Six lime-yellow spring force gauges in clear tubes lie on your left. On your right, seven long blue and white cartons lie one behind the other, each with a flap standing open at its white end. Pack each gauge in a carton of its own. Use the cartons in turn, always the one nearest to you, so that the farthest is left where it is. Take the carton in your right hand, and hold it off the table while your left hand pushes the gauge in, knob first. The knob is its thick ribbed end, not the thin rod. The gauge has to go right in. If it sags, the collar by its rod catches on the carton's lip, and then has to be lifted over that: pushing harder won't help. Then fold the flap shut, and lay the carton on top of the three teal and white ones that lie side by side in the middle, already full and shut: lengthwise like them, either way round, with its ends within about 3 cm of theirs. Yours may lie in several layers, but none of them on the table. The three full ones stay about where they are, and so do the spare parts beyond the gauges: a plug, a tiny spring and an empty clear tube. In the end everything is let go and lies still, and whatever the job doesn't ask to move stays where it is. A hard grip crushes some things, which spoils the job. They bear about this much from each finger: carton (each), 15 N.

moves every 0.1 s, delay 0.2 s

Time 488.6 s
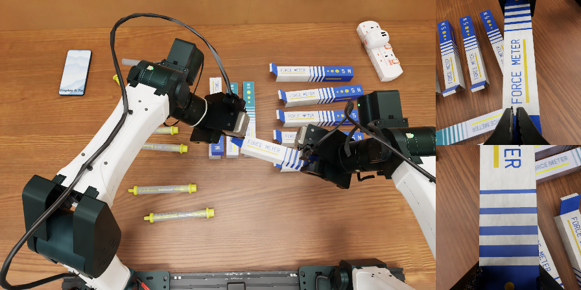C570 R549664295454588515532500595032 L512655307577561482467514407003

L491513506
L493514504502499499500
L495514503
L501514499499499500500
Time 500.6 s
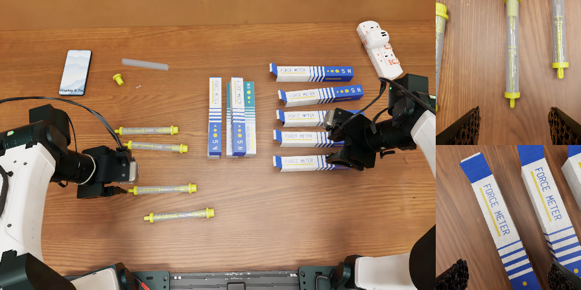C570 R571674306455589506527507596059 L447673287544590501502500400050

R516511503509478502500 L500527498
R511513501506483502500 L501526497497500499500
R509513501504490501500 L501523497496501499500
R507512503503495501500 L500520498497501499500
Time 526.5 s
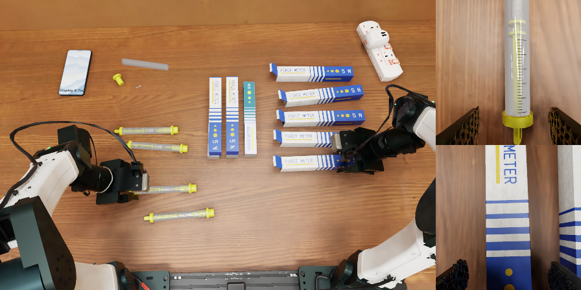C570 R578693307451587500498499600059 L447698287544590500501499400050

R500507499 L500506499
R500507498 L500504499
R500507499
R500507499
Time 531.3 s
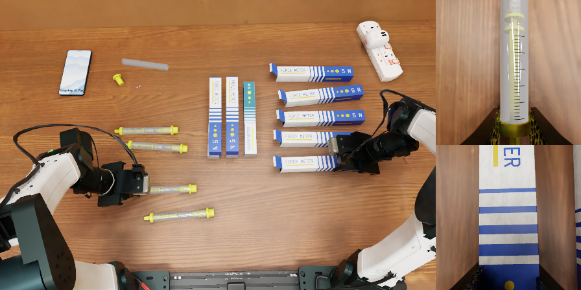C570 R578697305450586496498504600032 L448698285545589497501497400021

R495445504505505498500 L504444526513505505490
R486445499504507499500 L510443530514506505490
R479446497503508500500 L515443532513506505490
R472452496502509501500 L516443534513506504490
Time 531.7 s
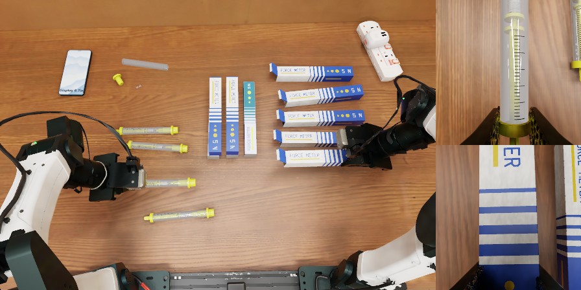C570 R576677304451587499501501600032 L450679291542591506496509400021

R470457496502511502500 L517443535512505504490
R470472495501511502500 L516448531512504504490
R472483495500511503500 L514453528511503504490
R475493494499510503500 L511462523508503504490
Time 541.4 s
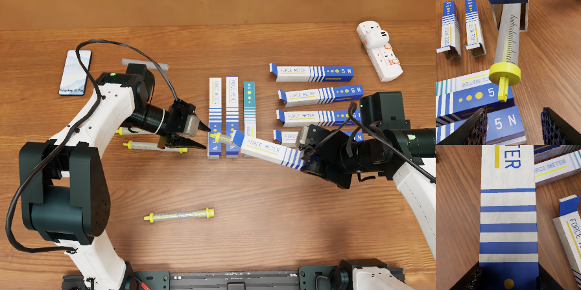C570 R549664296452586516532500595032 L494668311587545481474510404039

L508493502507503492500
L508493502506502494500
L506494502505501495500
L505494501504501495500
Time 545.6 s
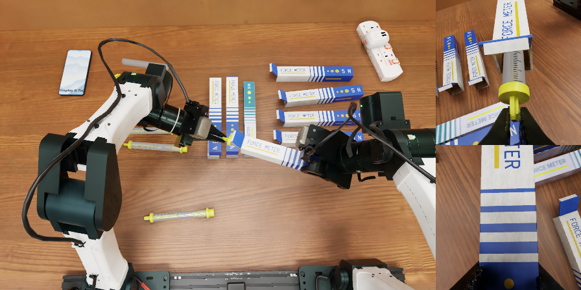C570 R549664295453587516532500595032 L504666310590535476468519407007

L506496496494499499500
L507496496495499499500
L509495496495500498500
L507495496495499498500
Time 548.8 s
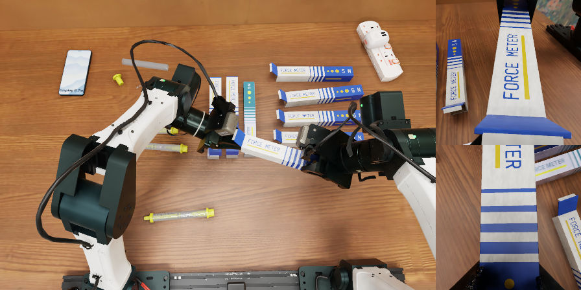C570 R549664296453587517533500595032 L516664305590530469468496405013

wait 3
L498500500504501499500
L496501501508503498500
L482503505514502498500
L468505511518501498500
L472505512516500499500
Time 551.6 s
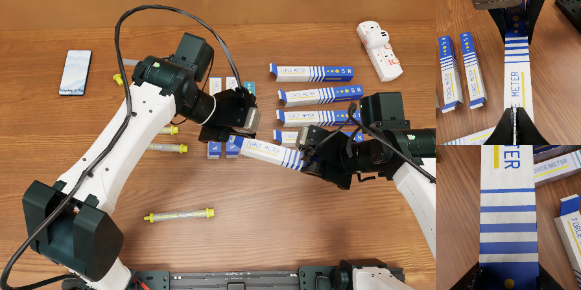C570 R549664295452587516532500595032 L519647304579557479467511406003

L497510504500499504500
L497510505500499504500
L496510505500498504500
L496510505500498504500
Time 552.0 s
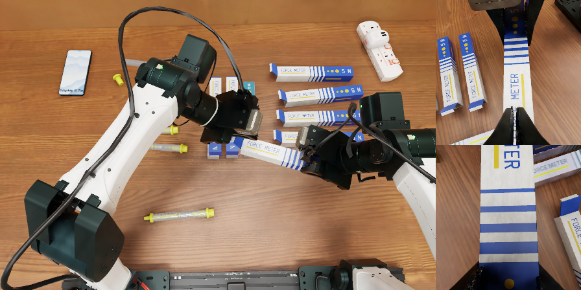C570 R549664295452587516532500595032 L519648304579557479467511406003

L497510505500498504500
L497508505500499503500
L497506503
L498503502
hold
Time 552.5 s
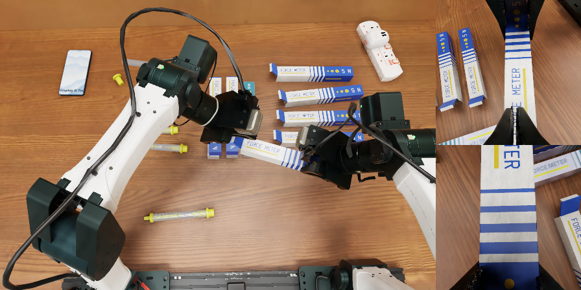C570 R549664295452587516532500595032 L519650304577560479468509406003

hold
hold
L493504503
L486508506502500500500
L483512507
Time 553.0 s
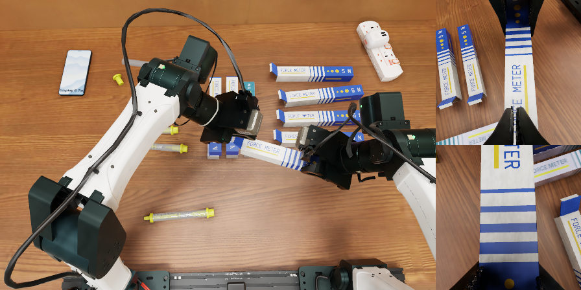C570 R549664295452587516532500595032 L518651305577560480467510406003

L483513507503500500500
L485512505503500500500
L485511505503500499500
L486511506504500499500
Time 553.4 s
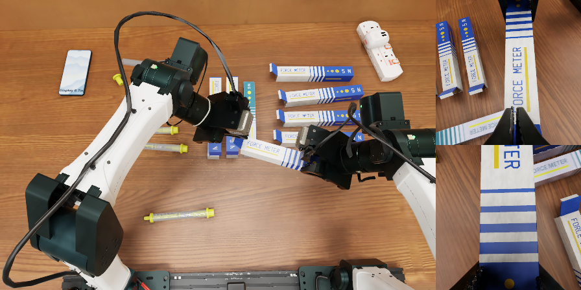C570 R549664295452587516532500595032 L514654306577561480468510406003

L487511507504500499500
L490511506504500499500
L492512505504500499500
L494514504503499499500
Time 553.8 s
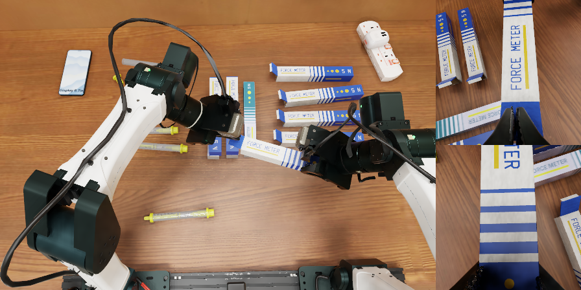C570 R549664295452587516532500595032 L510659308577561482468513406003

L496515503
L502514499
L507513495499500499500
L509510493497500500500
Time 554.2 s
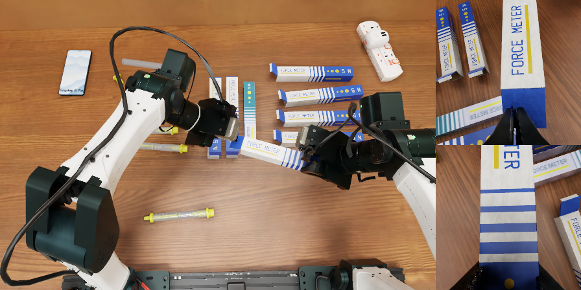C570 R549664295452587516532500595032 L510663308578561484468516407003

L511506492496500500500
L512503492496500500500
L513502492496500500500
L509502494498500500500
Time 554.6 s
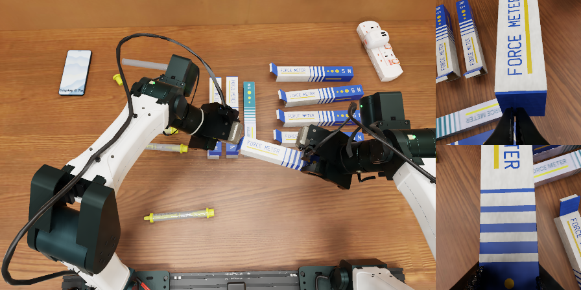C570 R549664295452586516532500595032 L512665307578561484468515406003

L506501495
L497501499501501499500
L491500502503502498500
L487500505505502498500
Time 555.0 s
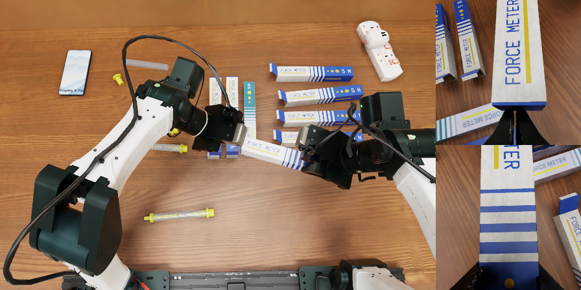C570 R550664295453587516532500595032 L513666307577561484469514406003

L481492505502501499500
L476484503498499500500
L485482506
L495483511505500497500
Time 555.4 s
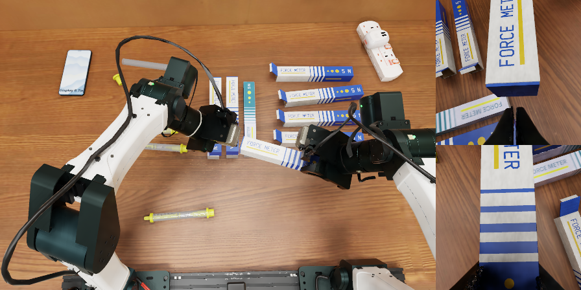C570 R549664295452586516532500595032 L507666306576562481468511406003

L500488507505501497500
L500490505503501498500
L500490505503500498500
L500490506503500497500
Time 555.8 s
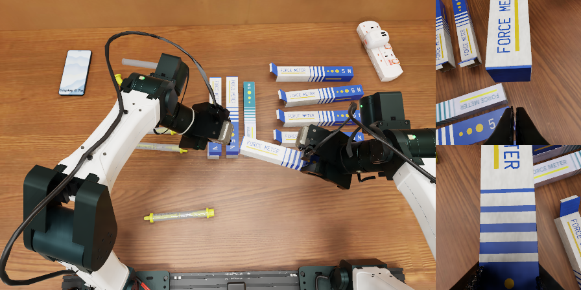C570 R549664295452586516532500595032 L506665307576562482468512406003

L500492505503500498500
L500494504
L501495502
L501497500
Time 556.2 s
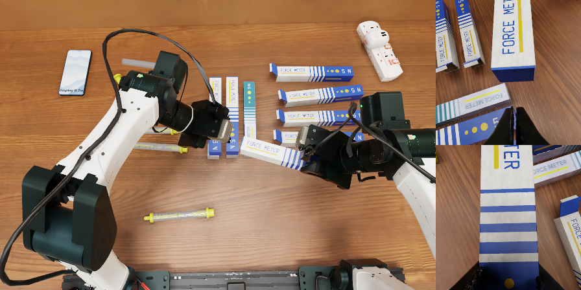C570 R549664295452586516532500595032 L506663308577562484468515406003

L501498500
hold
hold
R499500502500504500500 L496499498500499501514
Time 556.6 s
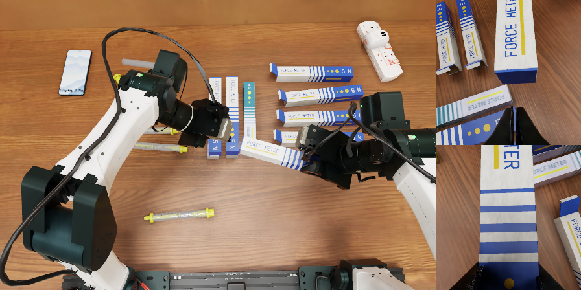C570 R549664295452586516532500595032 L506663308577561484468515407003

R497500504500508500500 L492500497500498501514
R493501510500515500500 L482502494500496504526
R488504511498520500500 L474503489500494506520
R485508512495524501500 L469506484500494508524
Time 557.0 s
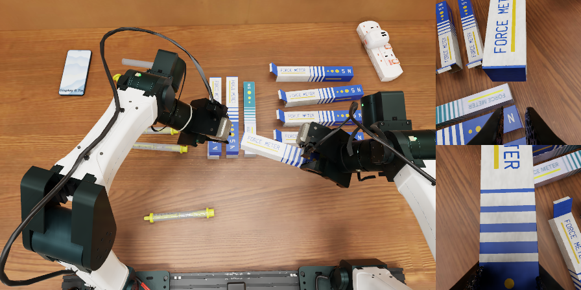C570 R548662298453585523538496593032 L504662309578561485470515406026

R485512512492527501500 L466510482499494510515
R486515513491529501500 L466513481499494511507
R486516515491531501500 L466514480499494511500
R487519516491531500500 L467514478499494511500
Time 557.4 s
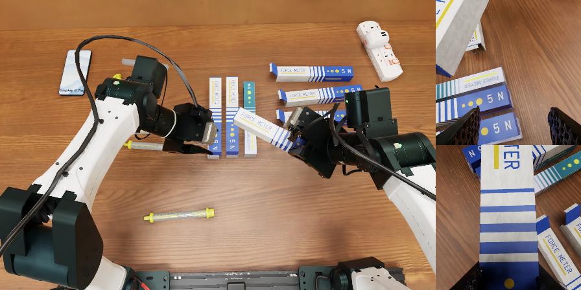C570 R541659305456583535556495583032 L495662305575565491476514404050

R488521517491532499500 L467514477498494511500
R489519520493532499500 L468514476498494512500
R490514523495532499500 L469515476498494512500
R489509526497532499500 L470515474497494512500
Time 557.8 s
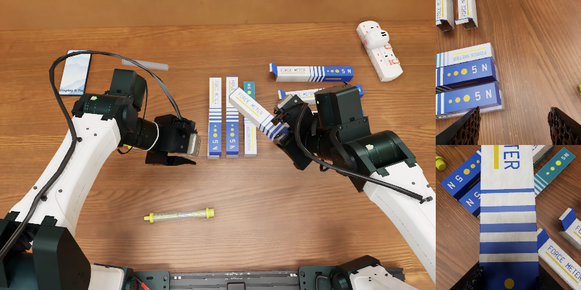C570 R534661309464583542576500565032 L486664300571571496483512402050

R488506529499532499500 L470515473497494512500
R488510529500532499500 L471515473496494511500
R489515529500532498500 L471515472496494511500
R490525527500532498500 L472516471496495511500
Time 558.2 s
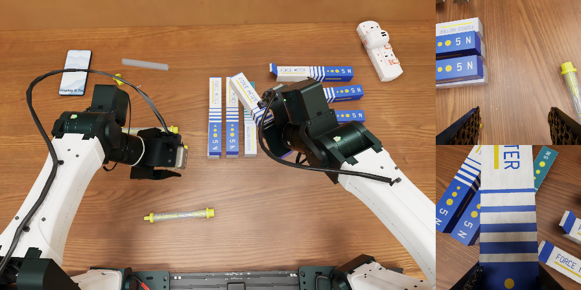C570 R527662316475584548590503543032 L477665293565576501489510401050

R490532527501532498500 L473516470496495512500
R494540522501530498500 L475516470496495512500
R497544518501528498500 L476516470495495511500
R501531511501521497500 L482514477495497509500
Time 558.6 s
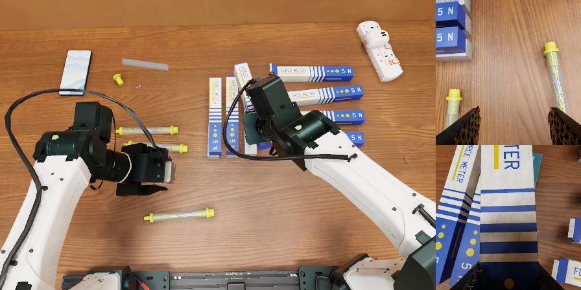C570 R521671324488585552599504516032 L470667286558581504495508400050

R504530506501514497500 L483514478496497508500
R504527505503509497500 L484514478496497508500
R504532502501506496500 L485513476495497508500
R508535494497504493500 L489512482496499507500
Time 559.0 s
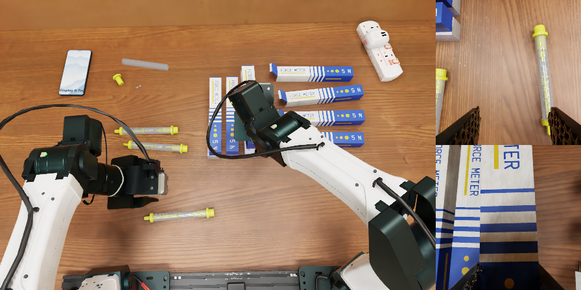C570 R518677328494583556600507501032 L465669280554584505500506400050

R509536491496503492500 L489512483495499506500
R508532492498502493500 L489512482495498506500
R508532492498502494500 L489512481495498506500
R509533491497501493500 L491511482495498506500
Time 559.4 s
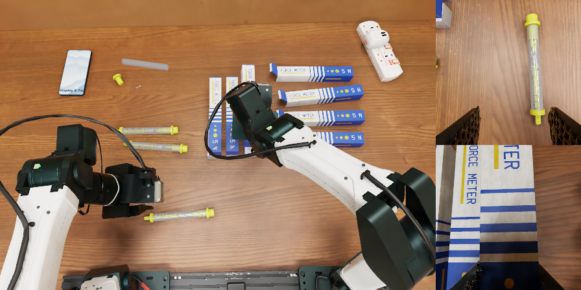C570 R518682329495582556600507499032 L463669277551586505502505400050

R509532491497501493500 L491511483495499506500
R509528491497501493500 L492511485495499505500
R509528491497501493500 L492512485495499505500
R508527492497501493500 L492511484495499505500
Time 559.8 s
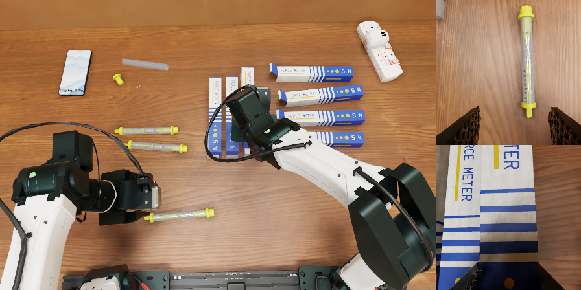C570 R518686329495582556600507498032 L461670274548587506504504400050

R509528491497501493500 L493511484495499505500
R509526491497501493500 L494510487496499504500
R509523491497501493500 L495510489496500504500
R509521491497501493500 L496510490495500503500
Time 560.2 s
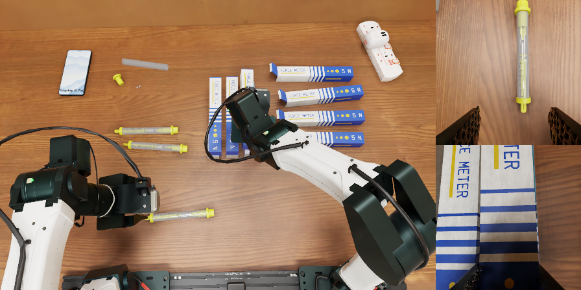C570 R518688329496583556600506498032 L460670273547588506505504400050

R509520491497501494500 L496510490495500503500
R509520491498501494500 L496510490495500503500
R509520491498501494500 L497508492497500503500
R507517492498501494500 L497505495
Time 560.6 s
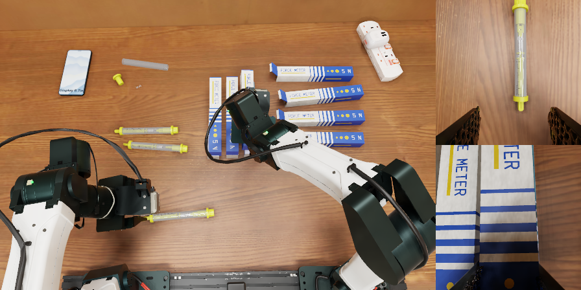C570 R519688329496583556600506498032 L460671271546589504506501400050

R504510496499501496500 L499502498
R502503499
R502502500
R501502499
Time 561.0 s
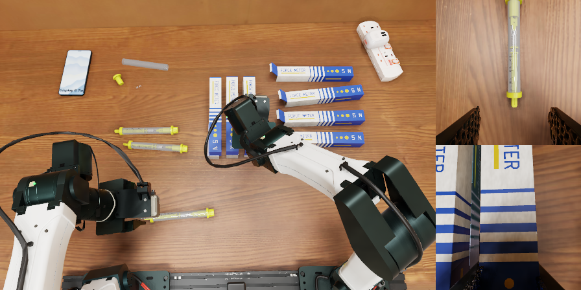C570 R520692327501584555600501497032 L459672270544590502505500400050

hold
hold
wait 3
R500500500499500500514
R500500500499500500505
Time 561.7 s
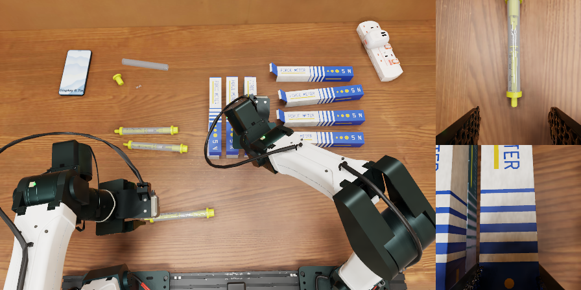C570 R521693327501584555600501497032 L459673270544590503505500400050

hold
hold
hold
R499498501
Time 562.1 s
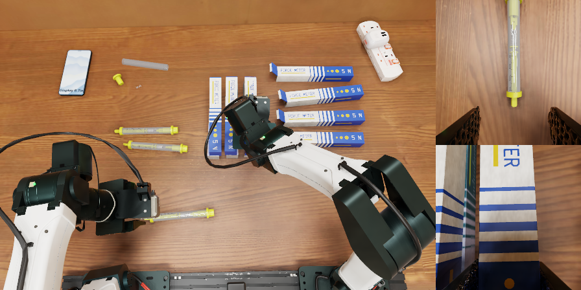C570 R521693327502584554600500497038 L459672270544590503505500400050

R498498502
R497489503503499502500
R496481505504499504500
R495469506507499505500
R494457508510499508500
R493450508512499509500
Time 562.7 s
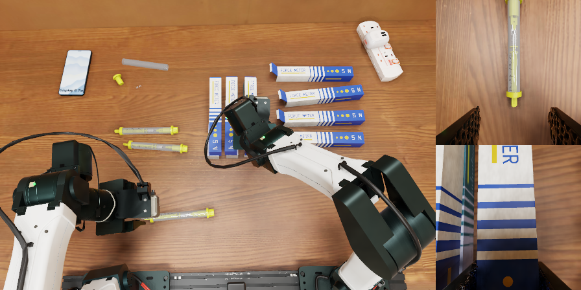C570 R521692327501584555600501497038 L459672270544590503506500400050

R494451507511499508500
R499462504507495506500
R502470503504491504500
R511476500502484502500
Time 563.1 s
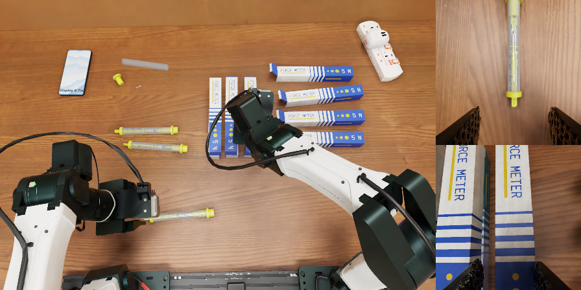C570 R519682328496579561600507497038 L459672270544590503506500400050

R520480499501478500500
R528486496500473499500
R528489493500470498500
R528491491500467498522
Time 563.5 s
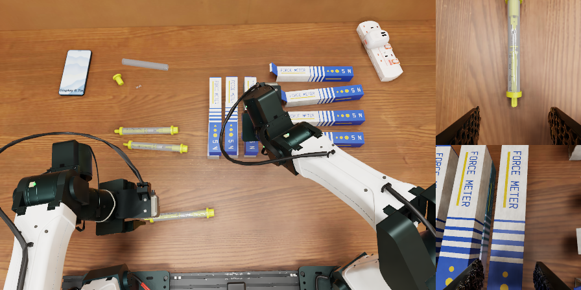C570 R526678329487580559599508512038 L459672270544590503506500400050

R526492490500466498522
R526491490501465499512
R524490490502464499500
R524488490504464500500
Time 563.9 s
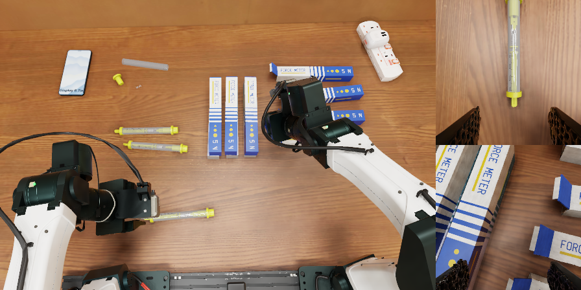C570 R539679327476583550593506535058 L459672270544590503506500400050

R522484494506464501500
R522480499508464501500
R523480504509464501500
R524485504509464501500
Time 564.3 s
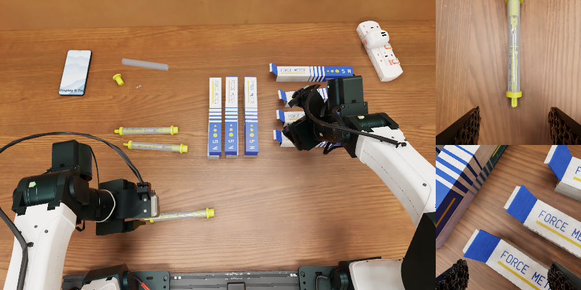C570 R552679323463587534578508563059 L459672270544590503506500400050

R526489503509465500500
R526488503510465500500
R528487504511466500500
R529488505512466501500 L500501500
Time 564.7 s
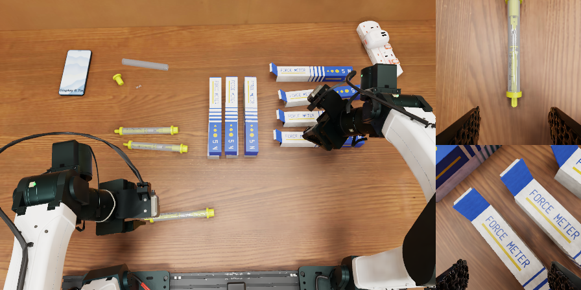C570 R561678321457588521559510580059 L459672270544590503506500400050

R531490505512466500500 L500502500
R530492505512467500500 L500509500
R529493505512467500500 L500515500
R523499505511471500500 L499523500
